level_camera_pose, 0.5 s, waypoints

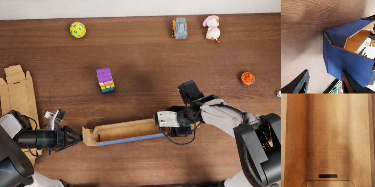R 100 882 213, -50 86 -8, -15 0 99, 61. L -217 835 157, 79 61 11, 60 -79 12, 45. Camera 896, 0 93 37, 100 0 0
R525720303450586492485500599061 L446709289579561511560421512045

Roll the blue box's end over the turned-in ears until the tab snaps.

R526721303452587493484499599058 L458706294584551520552415498046
